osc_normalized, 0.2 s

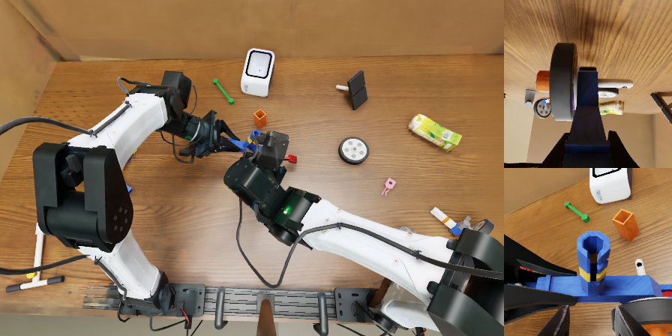R 316 40 169, 83 22 -52, -2 -90 -43, 30. L 358 87 134, -3 -75 -66, 100 1 -6, 21. Camera 42 6 748, 38 5 -92, 2 -100 -5

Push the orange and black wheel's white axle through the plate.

[-0.033, -0.011, 0.024, -0.010, 0.000, -0.003, -0.40, 0.000, 0.000, 0.000, 0.000, 0.000, 0.000, 1.00]
